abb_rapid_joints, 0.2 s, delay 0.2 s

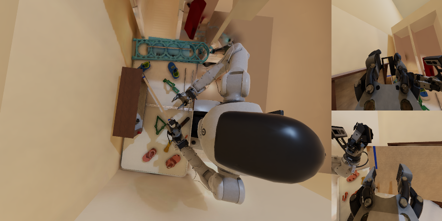R joints -113 -31 59 -112 -65 0 -54, 265 -140 274, 66 68 31, 71 -70 0, 60. L joints 89 -72 -48 -96 92 -6 64, 275 -12 386, 32 -59 75, -77 -61 -16, 33. Camera 323 -55 1189, 1 -4 -100, -99 -12 0
T_ROB_R: MoveAbsJ [-113.3,-31.1,59.0,-111.6,-65.2,-0.3,-53.5], vmax, fine, tool0;
T_ROB_R: g_MoveTo 59.5;
T_ROB_L: MoveAbsJ [89.2,-71.6,-48.4,-96.4,91.9,-6.0,63.6], vmax, fine, tool0;
T_ROB_L: g_MoveTo 33.2;

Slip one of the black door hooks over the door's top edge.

T_ROB_R: g_MoveTo 60.0;
T_ROB_L: MoveAbsJ [89.8,-71.2,-48.3,-94.8,92.3,-5.7,65.5], vmax, fine, tool0;
T_ROB_L: g_MoveTo 11.9;
